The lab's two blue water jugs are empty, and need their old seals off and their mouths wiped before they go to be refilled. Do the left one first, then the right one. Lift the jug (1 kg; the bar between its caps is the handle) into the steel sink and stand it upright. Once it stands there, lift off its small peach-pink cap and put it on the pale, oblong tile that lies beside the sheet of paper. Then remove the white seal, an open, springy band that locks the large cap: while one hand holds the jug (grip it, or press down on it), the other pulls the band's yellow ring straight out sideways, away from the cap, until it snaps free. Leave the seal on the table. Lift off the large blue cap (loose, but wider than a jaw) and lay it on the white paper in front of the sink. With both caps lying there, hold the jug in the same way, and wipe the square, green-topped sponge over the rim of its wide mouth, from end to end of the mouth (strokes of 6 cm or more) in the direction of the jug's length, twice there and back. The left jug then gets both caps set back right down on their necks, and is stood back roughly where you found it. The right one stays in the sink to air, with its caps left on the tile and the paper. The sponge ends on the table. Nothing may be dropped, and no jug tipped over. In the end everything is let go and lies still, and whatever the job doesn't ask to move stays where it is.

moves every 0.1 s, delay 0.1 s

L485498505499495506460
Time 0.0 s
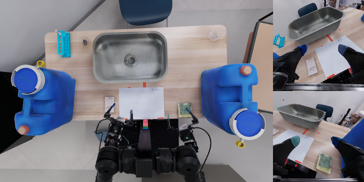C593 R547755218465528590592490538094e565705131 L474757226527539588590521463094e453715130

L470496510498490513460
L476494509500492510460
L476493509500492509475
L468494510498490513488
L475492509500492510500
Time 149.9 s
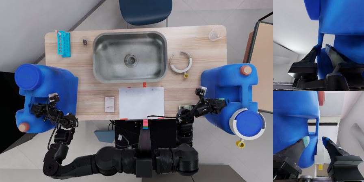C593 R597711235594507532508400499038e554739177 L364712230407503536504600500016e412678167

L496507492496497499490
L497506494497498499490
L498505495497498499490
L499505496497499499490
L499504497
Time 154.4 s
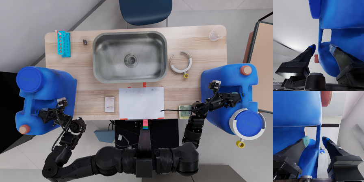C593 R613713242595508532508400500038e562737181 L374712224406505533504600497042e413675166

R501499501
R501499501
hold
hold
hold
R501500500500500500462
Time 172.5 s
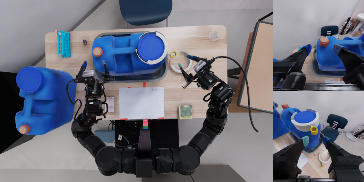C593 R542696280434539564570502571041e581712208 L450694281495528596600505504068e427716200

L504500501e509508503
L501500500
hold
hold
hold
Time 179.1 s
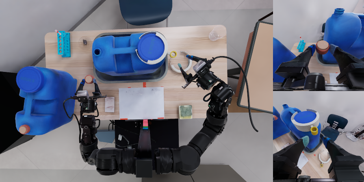C593 R542696280434539564570502571041e582712208 L437718261497525597600502503043e435730163

L500525489
L499525489499500500500
L501527487
L501538482498501500500
L501526488
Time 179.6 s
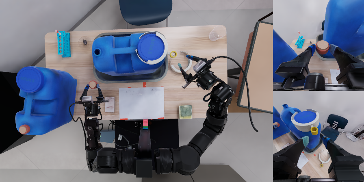C593 R542696280434539564570502571041e582712208 L438730256497524597600502502043e441730152

L501525488
L503527485500501500500
L504537481
L501526487
L502525487498501500500
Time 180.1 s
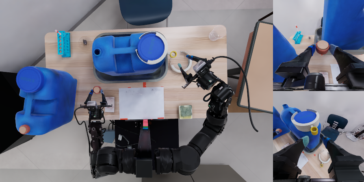C593 R542696280434539564570502571041e582712208 L439744249499526597600501501043e446727145

L503527484500502500500
L504536479
L502525486
L503523486499501500500
L503525484500503501500
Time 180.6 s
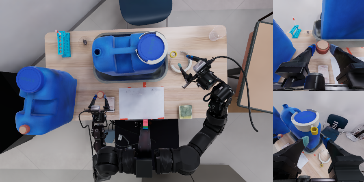C593 R542696280434539564570502571041e582712208 L441756242501526597600501499043e449726141

L504535479
L502524485
L503524485499501499500
L504526483501502500500
L505535479498502500500
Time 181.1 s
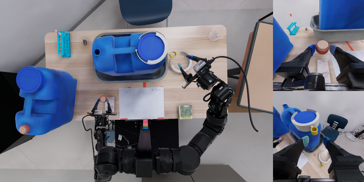C593 R542696280434539564570502571041e582712208 L442768235504525597600502496043e451725140

L503523486
L502522488500501500500
L504525487501502500500
L505533483
L503521490499501500500
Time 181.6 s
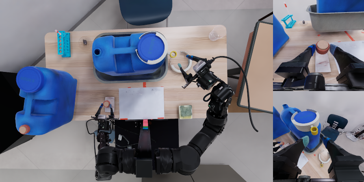C593 R542696280434539564570502571041e582712208 L445783226507527596600502493043e451728142

L501518496
L500517499
L501518499
L501515500
L501511500
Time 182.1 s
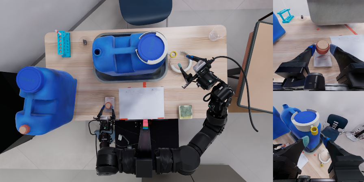C593 R542696280434539564570502571041e582712208 L445791224507527596600502492043e452731147

L501508500
L501507501
L501507501
L501507501
L501508501
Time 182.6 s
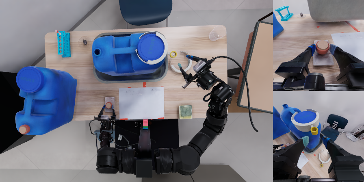C593 R542696280434539564570502571041e582712208 L445795224507528596600502492043e452733150

L501505501
L501502501
hold
hold
hold
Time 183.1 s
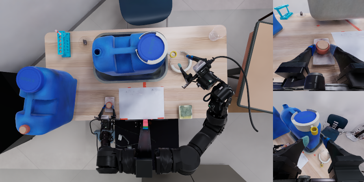C593 R542696280434539564570502571041e582712208 L445797224507527596600502492043e452734152

hold
L501500501501501500518
L501500501500501500518
L500500500500500500513
hold
hold
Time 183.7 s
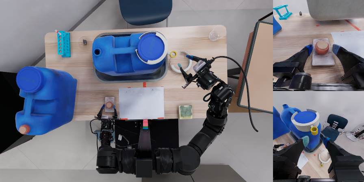C593 R542696280434539564570502571041e582712208 L445797224508527596600502492060e452734152

hold
hold
L499484496
L499469491
L501458495503502505500
L503456503504505511500
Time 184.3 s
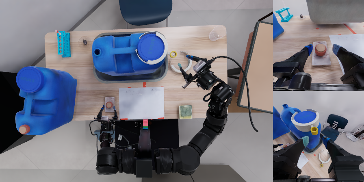C593 R542696280434539564570502571041e582712208 L446788222508527596600503491060e452730145

L506457513506506515500
L508460520507507517500
L510462523507507517500
L510462524507506517500
L511461524507506517500
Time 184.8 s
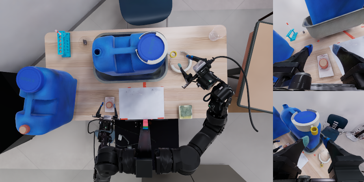C593 R542696280434539564570502571041e582712208 L450769232511520597593532483060e449724139

L512460525507507517500
L513459525508507517500
L513459525508506518500
L513458525508506518500
L515457525508506517500
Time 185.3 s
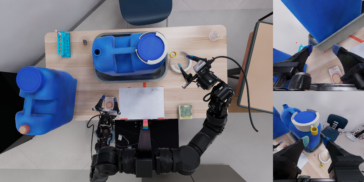C593 R542696280434539564570502571041e582712208 L455751243516516597576561478060e444724142

L515458524508506517500e492507515
L516458523508506517500e492508518
L515458522508505517500
L516458522508505517500
L516459521508505518500
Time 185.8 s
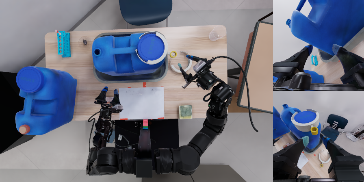C593 R542696280434539564570502571041e582712208 L461734253519511597555581479060e440727150

L515459520508505518500
L515460520508505518500
L514461521508505518500
L514463522507505518500
L513464524507504519500
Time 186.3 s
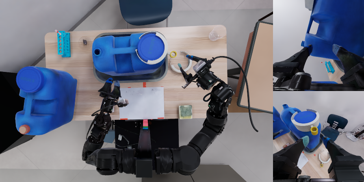C593 R542696280434539564570502571041e582712208 L469715265525509596522596485060e434729169

L512466526508504519500
L511468528507503519500
L506481518504501511500e491487531
L501490507502500503500e492490512
hold
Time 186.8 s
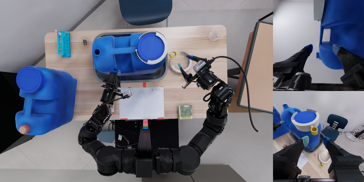C593 R542696280434539564570502571041e582712208 L473703274528507596499600493060e430727186

hold
hold
L499502500
hold
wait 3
R489508506500501500521 L500500500500500500494
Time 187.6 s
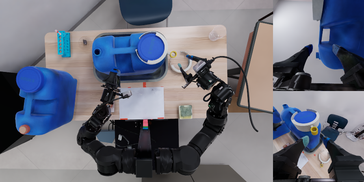C593 R542696280434539564570502571041e581713209 L473703274528508596499600492060e429725186

R477516512500502500521 L500500500500500500494
R476515509499500500511 L500500500500500500488
R480513510 L500500500500500500488e490490501
R483511516 L500500500500500500488e488488501
R487507512 L503500514501500501492
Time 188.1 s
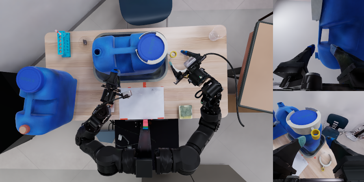C593 R534702285435539565572502570061e577715211 L473704274528509596499600491044e428724187

R494503504 L507502525
L506502520
L506500517
L506501518e501493516
L506501518e501492516
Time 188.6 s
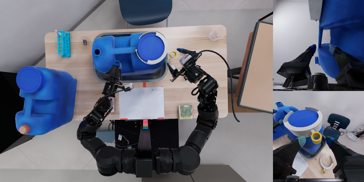C593 R531703287435539565571503570061e575715213 L475705284528509596498600492039e431724194

L504500514
L503499512
L503499510
L502499508
L502499507
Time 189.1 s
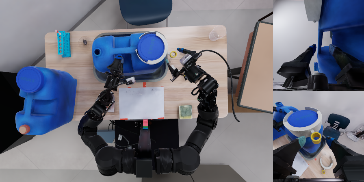C593 R531703287435539565571503570061e575715213 L477705290527509596497600491039e432722199

L502500508
L502499508e497493506
L501499506e496492505
L499499503
L496500501
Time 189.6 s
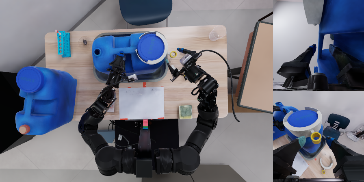C593 R531703287435539565571503570061e575715213 L479705292529509595498600492039e433721202

L496500500
L497500500
L497500501
L498499500
hold
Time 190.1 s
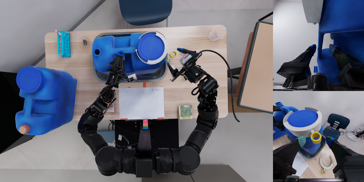C593 R531703287435539565571503570061e575715213 L478705292528509596498600492039e433721202

hold
hold
hold
R500500500500500500460 L499500501500500500462
R500500500500500500460 L499500501500500500462
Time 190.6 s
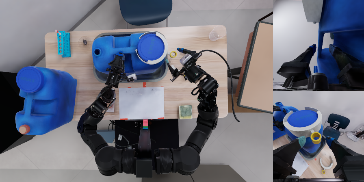C593 R531703287435539565571503570048e575715213 L478706292528509596498600491025e432720202

R500500500500500500460 L500499500501500500475
R500500500500500500472 L500499500501500500484
R500500500500500500473 L500499500501500500484
R500500500500500500473 L500499500500500500484
R500500500500500500473
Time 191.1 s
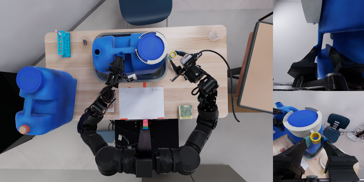C593 R531703287435539565571503570027e575715213 L478706292528509596498600491017e432720202

L500503500
L500507500
R505500498 L500510500
R511500497 L500512500
R521501494 L500510500
R528501493 L500510500
R534500493 L499509500
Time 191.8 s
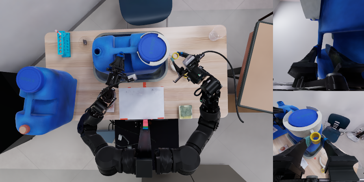C593 R536703284433539563569502572027e578715210 L479706292529505596498600496017e432721201

R536499493 L497509501497499500490
R536499495500503500490 L497510501497499500490
R530500495 L496510501497498500490
R523501495 L496509501497498501490
R516500498 L496509501497498501490
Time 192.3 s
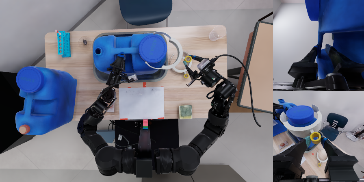C593 R549703282434539564570502571027e583713206 L479706292530504595499600496017e432721201

R510501498 L497508501497499501490
R509501497 L497508501497499501490
R511501497 L497508501497499501490
R510501497 L497508501497499501490
R510501497 L497508501497499501490
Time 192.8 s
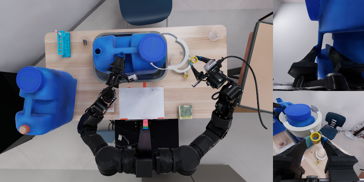C593 R554703281434539565571502571027e585712203 L479705292529504596499600496016e432721201

R509501498 L498508501497499501490
R507501498 L499509500497500501490
R506501498 L499509500497500501490
R503501499 L500509500497500501490
R497502499 L505510498497502502490
